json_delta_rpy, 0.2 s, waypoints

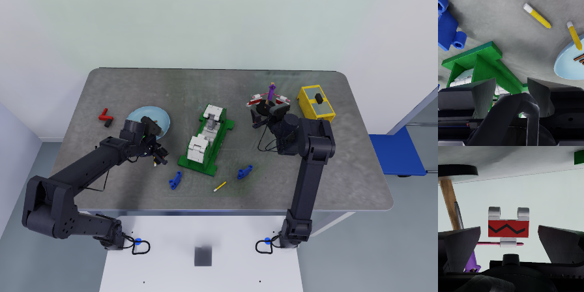R 537 -239 89, 86 50 -9, -49 86 14, 76. L 315 155 112, 44 -44 -79, 71 70 0, 43. Camera -166 -34 928, 52 -2 -85, -1 -100 2

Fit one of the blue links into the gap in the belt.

{"right": {"position": {"x": -0.2, "y": 0.0, "z": -0.1}, "rotation": {"roll": -0.1, "pitch": 0.0, "yaw": 0.0}}, "left": {"position": {"x": -21.6, "y": -9.9, "z": 4.6}, "rotation": {"roll": 0.6, "pitch": 0.0, "yaw": 6.9}, "grip": 0.50}}
